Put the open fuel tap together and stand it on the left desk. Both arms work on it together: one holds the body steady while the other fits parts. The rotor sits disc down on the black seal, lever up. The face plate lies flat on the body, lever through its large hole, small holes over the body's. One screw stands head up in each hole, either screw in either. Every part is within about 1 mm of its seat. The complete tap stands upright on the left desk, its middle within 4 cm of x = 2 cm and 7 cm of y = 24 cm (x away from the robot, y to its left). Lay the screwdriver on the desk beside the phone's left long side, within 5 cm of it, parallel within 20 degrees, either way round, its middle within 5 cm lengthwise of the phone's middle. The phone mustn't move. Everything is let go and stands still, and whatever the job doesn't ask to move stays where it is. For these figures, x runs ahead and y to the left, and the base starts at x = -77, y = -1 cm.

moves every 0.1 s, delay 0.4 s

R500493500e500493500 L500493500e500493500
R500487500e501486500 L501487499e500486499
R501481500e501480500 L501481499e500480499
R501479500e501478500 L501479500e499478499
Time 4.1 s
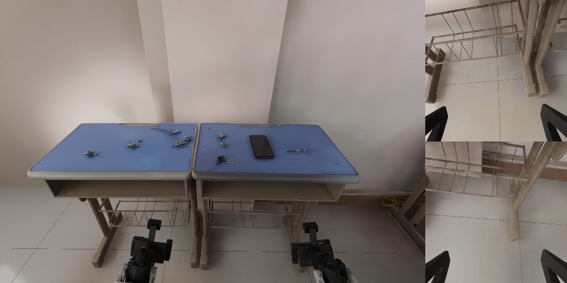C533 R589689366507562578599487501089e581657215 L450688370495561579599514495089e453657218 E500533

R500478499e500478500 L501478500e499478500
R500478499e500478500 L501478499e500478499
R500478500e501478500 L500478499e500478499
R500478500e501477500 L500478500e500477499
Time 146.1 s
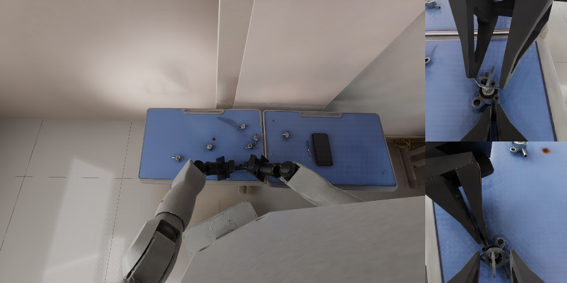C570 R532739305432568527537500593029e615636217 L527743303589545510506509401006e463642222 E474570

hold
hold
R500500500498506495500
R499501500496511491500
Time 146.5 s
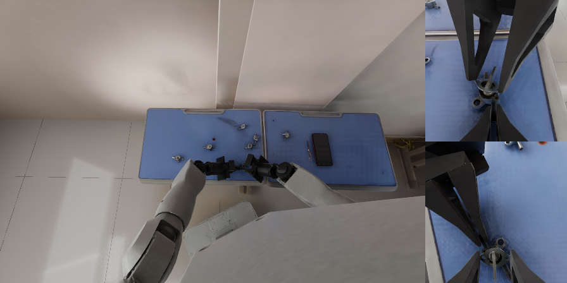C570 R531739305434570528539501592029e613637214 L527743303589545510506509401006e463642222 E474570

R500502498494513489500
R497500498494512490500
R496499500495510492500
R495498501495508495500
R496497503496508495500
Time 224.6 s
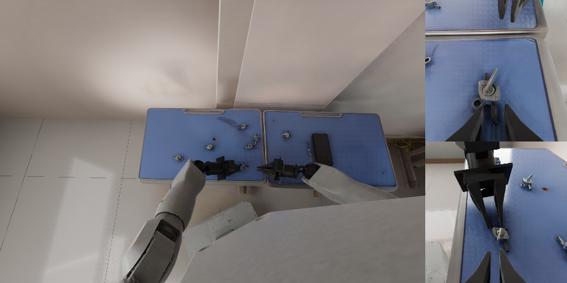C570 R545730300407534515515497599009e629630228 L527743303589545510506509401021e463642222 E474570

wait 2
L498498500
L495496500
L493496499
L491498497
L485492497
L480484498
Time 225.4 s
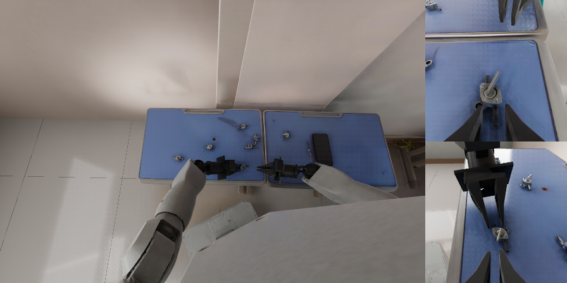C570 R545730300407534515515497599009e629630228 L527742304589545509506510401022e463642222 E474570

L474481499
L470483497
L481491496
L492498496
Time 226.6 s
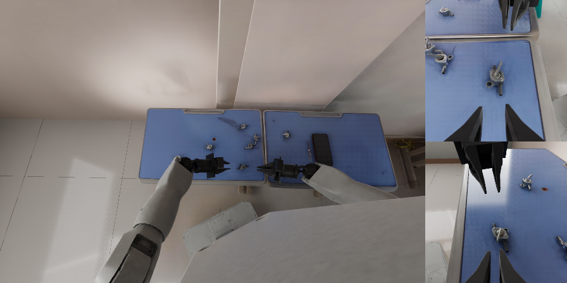C570 R545730300407534515515497599009e629630228 L515732303589545510506510401022e450642213 E474570

hold
hold
hold
hold
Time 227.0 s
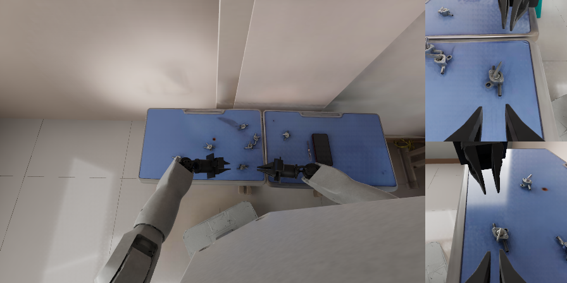C570 R545730300407534515515497599009e629630228 L515733303589545509506509401022e450642213 E474570

hold
hold
hold
hold
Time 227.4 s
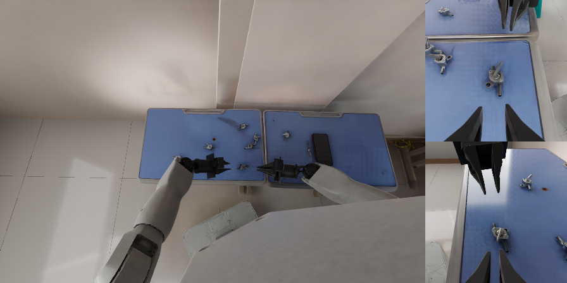C570 R545730300407534515515497599009e629630228 L515733303589545509506509401022e450642213 E474570

hold
hold
hold
hold
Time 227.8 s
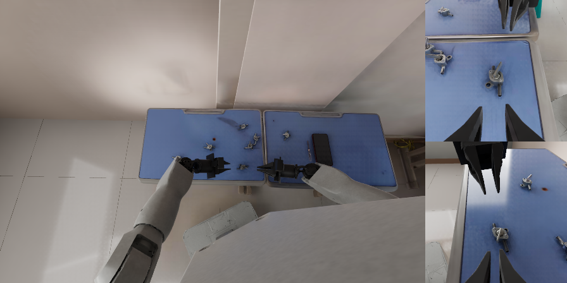C570 R545730300407534515515497599009e629630228 L515733303589545509506509401022e450642213 E474570

done
